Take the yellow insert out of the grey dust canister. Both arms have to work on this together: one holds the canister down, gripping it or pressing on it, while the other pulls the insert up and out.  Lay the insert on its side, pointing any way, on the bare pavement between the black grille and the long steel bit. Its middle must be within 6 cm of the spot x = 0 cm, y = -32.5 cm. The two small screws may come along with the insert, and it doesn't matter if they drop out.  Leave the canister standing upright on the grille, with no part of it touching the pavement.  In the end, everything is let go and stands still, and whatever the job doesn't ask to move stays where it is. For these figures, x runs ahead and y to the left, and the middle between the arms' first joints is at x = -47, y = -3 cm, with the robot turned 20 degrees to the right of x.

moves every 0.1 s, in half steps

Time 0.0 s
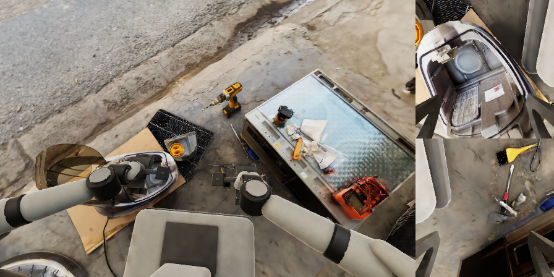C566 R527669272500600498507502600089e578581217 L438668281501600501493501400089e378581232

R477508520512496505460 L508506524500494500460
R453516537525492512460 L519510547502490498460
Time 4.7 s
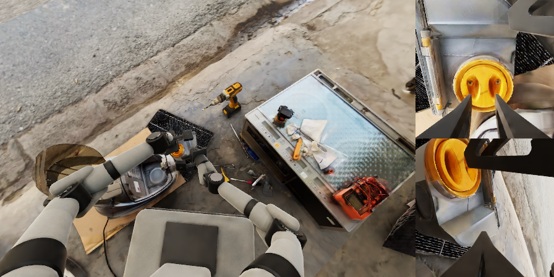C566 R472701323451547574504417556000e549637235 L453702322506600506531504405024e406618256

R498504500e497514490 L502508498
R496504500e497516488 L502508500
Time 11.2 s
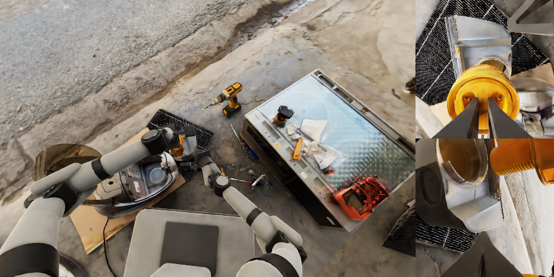C566 R478703321450547573502417555000e551643226 L459683323507598520523518404009e401610256

R549492488 L517498513516508501492
R544480493 L523500514516508501492
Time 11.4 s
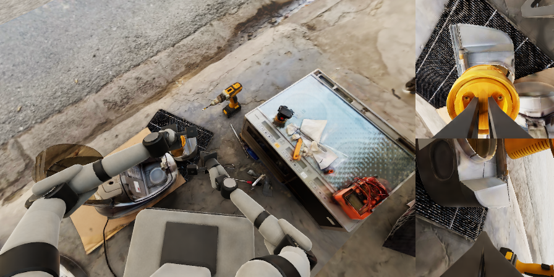C566 R484704319451548573502417556000e556640224 L460683324507597524521522405009e401611256

R549470488 L538498523522510500492
R573472483 L552498522524512500492
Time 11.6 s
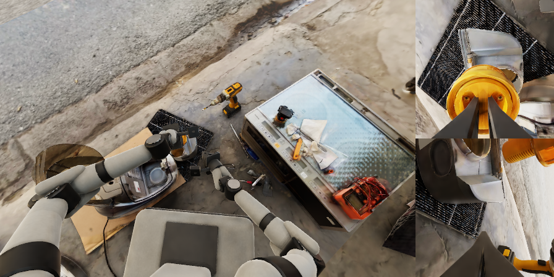C566 R489702317450547573502417555000e559638222 L463683326507595531518529406009e402612256

R554482492 L541498513516510499492
R545478491 L545500517516508501492
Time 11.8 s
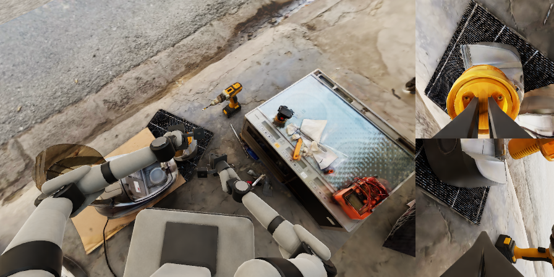C566 R495701316451548573502417556000e563635220 L467683327509593535514533407009e405614257

R547468487 L558504526522510502492
R569468483 L578506525524512500492
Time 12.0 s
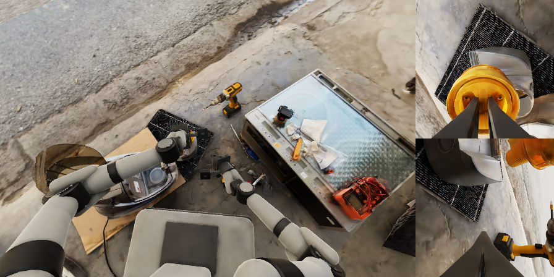C566 R500699313450547573502417555000e566632218 L472684330508591541511540409009e408616258

R552478492 L557502514516510497492
R543472491 L549508513516508499492
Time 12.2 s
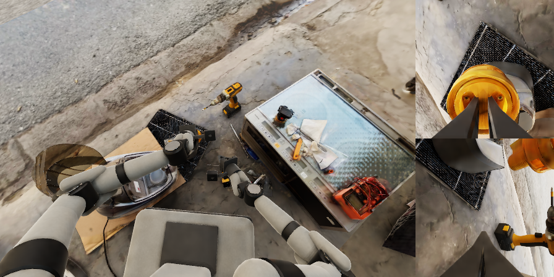C566 R505698312451548573502417556000e570628217 L478684330511589545508544411009e411618258

R547462489 L553516518522508500492
R567460485e536458471 L575520515524512500492
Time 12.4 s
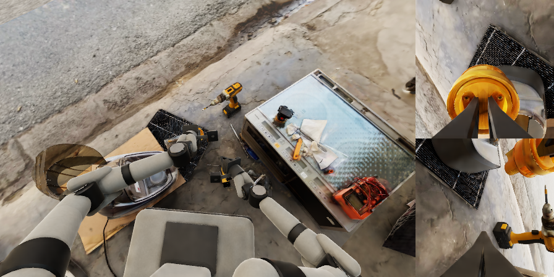C566 R510695310450547573502417555000e573625215 L482686332511585551505551414009e415620258

R548472495e524476476 L558512504516510499492
R537476487 L550514504516508499492
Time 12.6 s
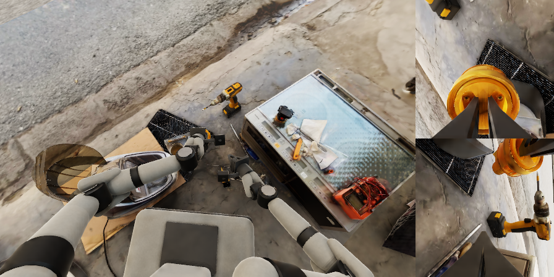C566 R516693310451547574502416554000e575622213 L488688332513583554502554416009e419623258

R540474473 L553524510522510500492
R565464477 L565534505524512498492
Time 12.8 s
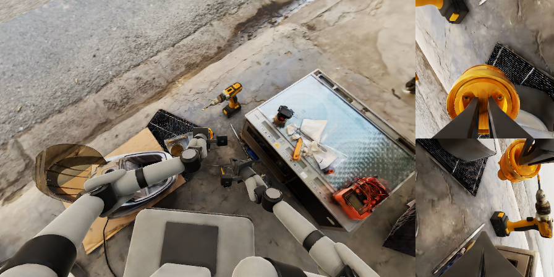C566 R520692306450547573502417556000e577618211 L492691334514579560499561421009e422626258

R545470491 L554524494514510497492
R540464495 L542526499516508499492
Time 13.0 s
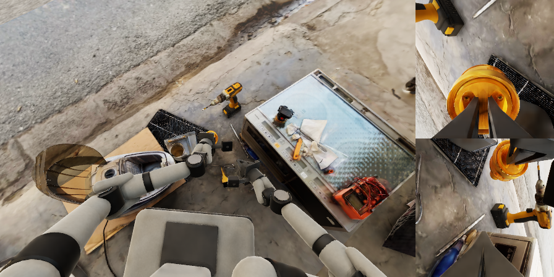C566 R526690304451548573502417556000e580613210 L497695332516577562497563423009e425629257

R543456489 L545532507524510500492
R563454486e521444480 L554544498524512498492
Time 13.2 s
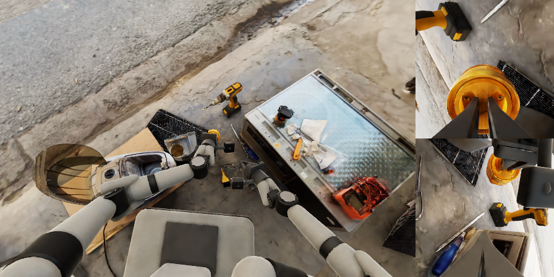C566 R531687303450547573502417555000e581609208 L500698334518571568493570429009e429632256

R544464495e513466483 L541532489512508497492
R535470487 L535532491514508499492
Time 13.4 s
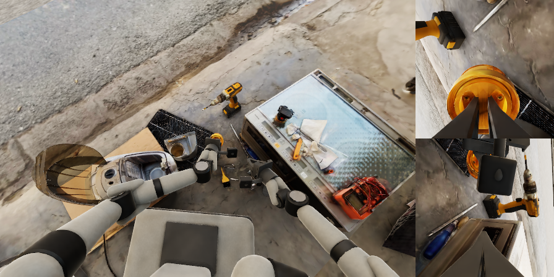C566 R536683303451547574501416554000e583605207 L504703332520569569491572431009e432635254

R538472473 L536540497524510500492
R559460478 L539554491524512498492
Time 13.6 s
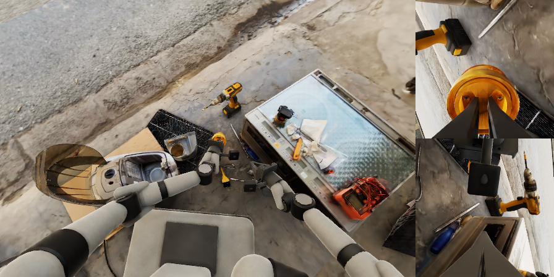C566 R540681299450547573502417555000e583601206 L507707332523563574488578438009e436637252

R539468489 L527540486512508497492
R528472494 L520528495514506497492
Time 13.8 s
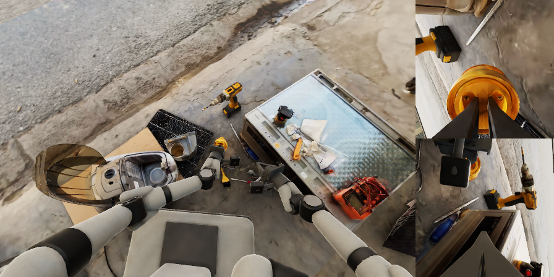C566 R544679298450547573502416555000e584596205 L508713330525561575486579440009e439640250

R522474494 L522524502522508498492
R528476492 L520532497520508499492
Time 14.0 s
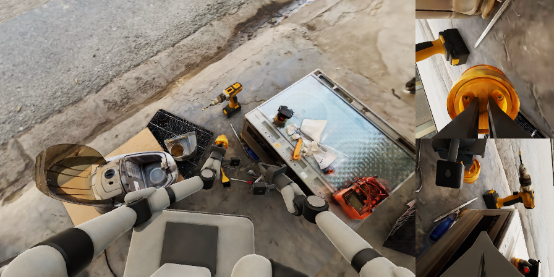C566 R546677297450547573502416555000e584594205 L509716331527555579484583447009e443640249

R524478496 L519534485512508497492
R514484499 L518514495510504497492
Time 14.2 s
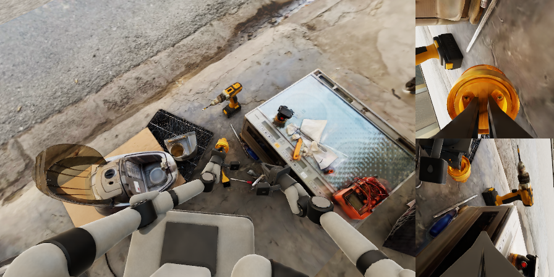C566 R549676296450547573502416555000e584592205 L510720329528553580482585449009e446642248

R506488500 L516506499508502497492
R500490502 L516504501508504495492e517516485
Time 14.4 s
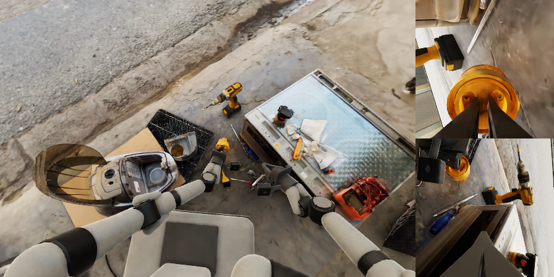C566 R549675296450547573502416555000e584592205 L511720330529551581482586452009e449642248

R498492502 L514506497506504496492e513518483
R498492504 L509516487
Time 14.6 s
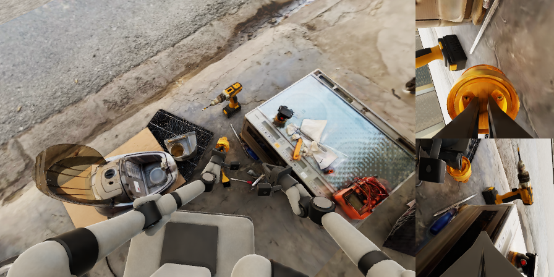C566 R549675296450547573501416555000e584592205 L511722329530550581482587453009e449643246

R498490504 L511512489502502498492
R498492504 L510502499
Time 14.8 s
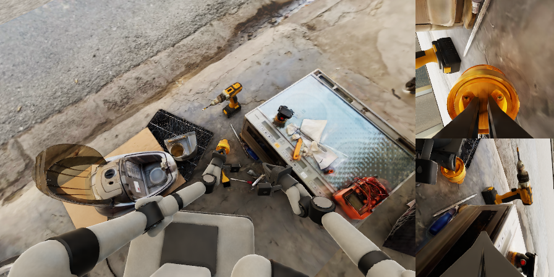C566 R549675296450547573502416555000e584592205 L511724328530551581482586453009e451644246

R498494502 L510502499e513512487
R498496500 L512502499506502498492e511516483
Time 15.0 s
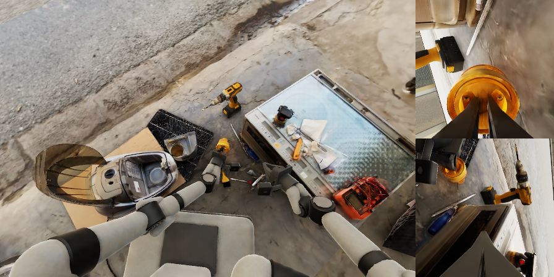C566 R549675296450546573502416554000e584592205 L511723330530548582482588456009e452644245

L512506493
L511506489
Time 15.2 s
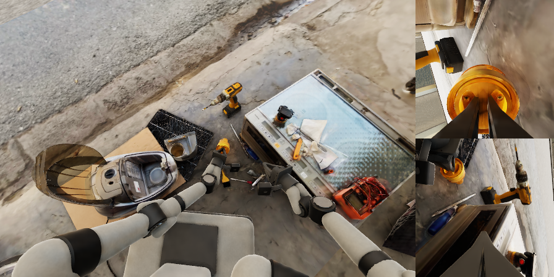C566 R549675297450546574502416554000e584591205 L511724329530548582482588455009e452645244

L510498495
L508496499
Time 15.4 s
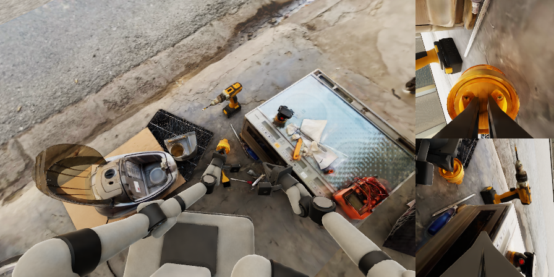C566 R549674297450546574503416554000e584591205 L511725329530548582482588455009e452645244

L506496500
L508496499
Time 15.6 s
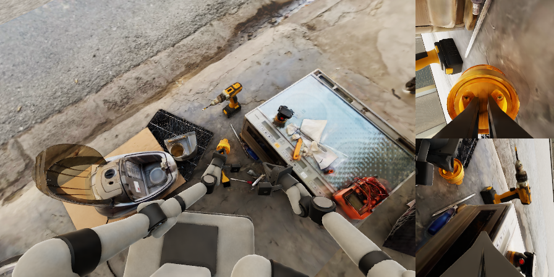C566 R549674297450546574503416554000e584591205 L512724329531548582482588455009e453645244

L504498500
L504498500
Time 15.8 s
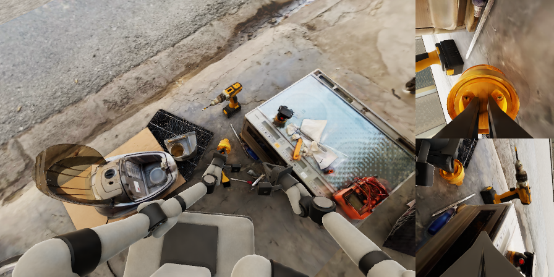C566 R550674297450546574503416554000e584591205 L512724329531548582482588456009e453645244

hold
hold
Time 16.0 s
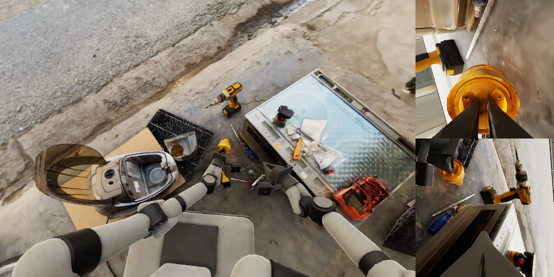C566 R550674297450546574503416554000e584591205 L512724328531548582482588456009e453645244

hold
hold
L500506500500500500514
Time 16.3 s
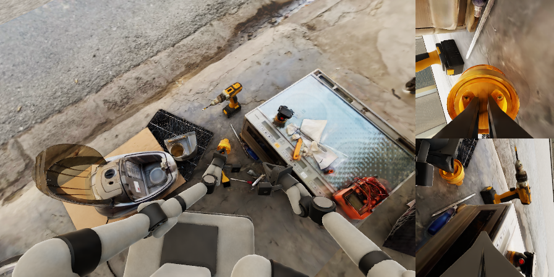C566 R550674297450546574503416554000e584591205 L512724329531548582482588456009e453645244

L500510500500500500514
L499510490500500500512
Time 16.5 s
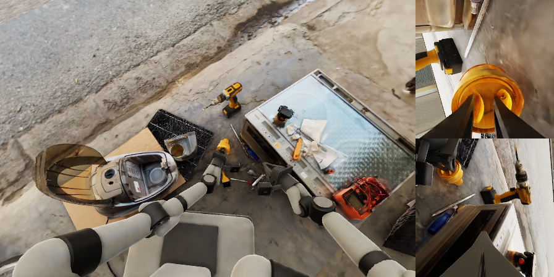C566 R550674297450546574503416554000e584591205 L512725329531548582482588456020e454645244

L499508480e480530469
L490504471e451544453
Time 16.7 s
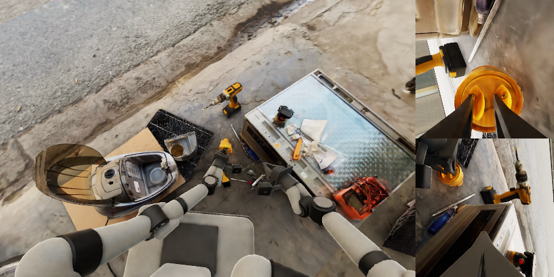C566 R550674297450546574503416554000e584591205 L514723327533545583484589458021e452648242

L473508462
L471484458494498504500
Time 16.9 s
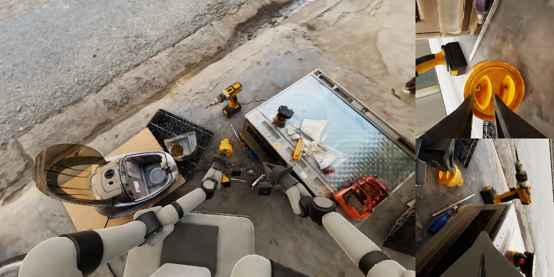C566 R550674297450546574503416554000e584591205 L513722323532546583483589458021e446651237

L472448466494498504500
L480418477
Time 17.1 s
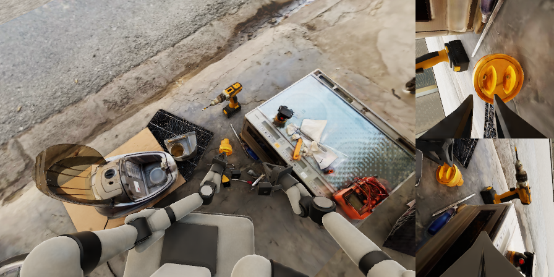C566 R550674297450546574503416554000e584591205 L512715319532547582484588456021e437653234

L479406489
L482446495
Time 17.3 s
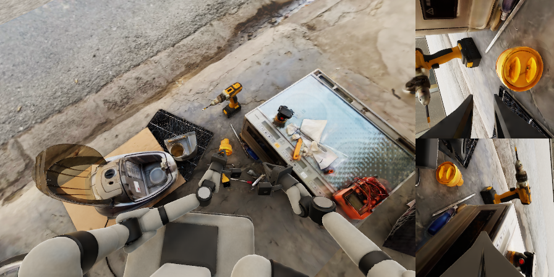C566 R550674297450546574503416554000e584591205 L511704320532546583484589457021e431652235

L488492497
L488518495494500502500
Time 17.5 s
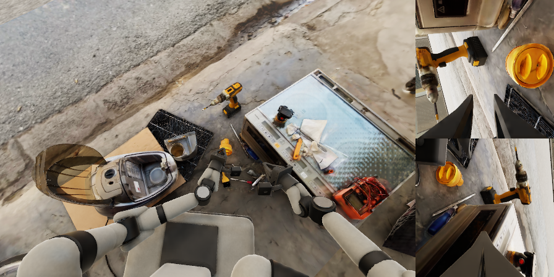C566 R550674297450546574503416554000e584591205 L510703320532545583484589458021e430651236

L491518493494500502500
L493516492
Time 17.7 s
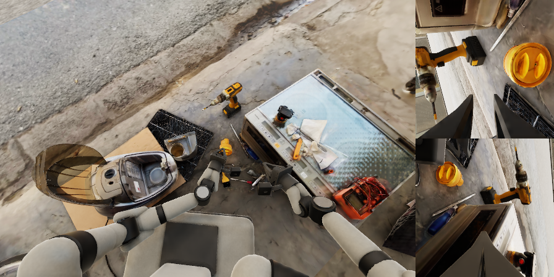C566 R550674297450546574503416554000e584591205 L510703320532545583483589458021e430651235

L493514492
L494512494
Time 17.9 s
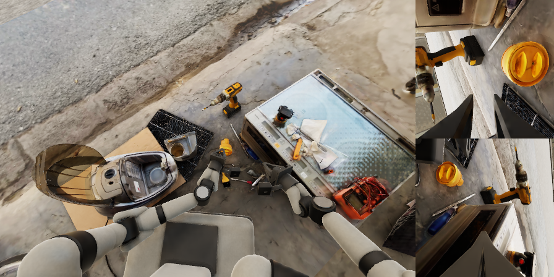C566 R550674297450546574503416554000e584591205 L510704320531546583483589457021e429651235

L498508496
hold
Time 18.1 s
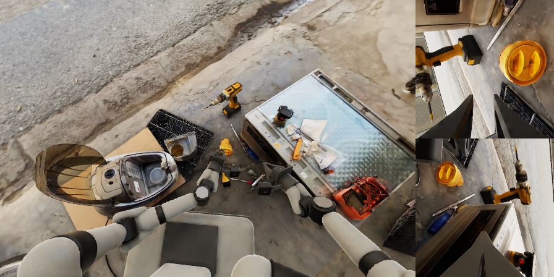C566 R550674297450546574503416554000e584591205 L509705319531547583483588456021e429651235

hold
hold
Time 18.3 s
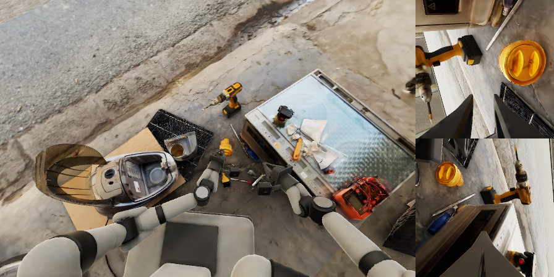C566 R550674297450546574503416554000e584591205 L509705319531547582483588456021e429651235

hold
hold
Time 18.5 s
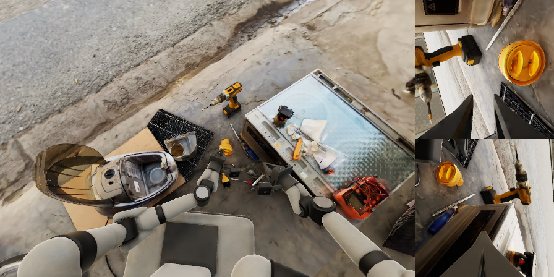C566 R550674297450546574503416554000e584591205 L509705319531547582483588456021e429651235

hold
hold
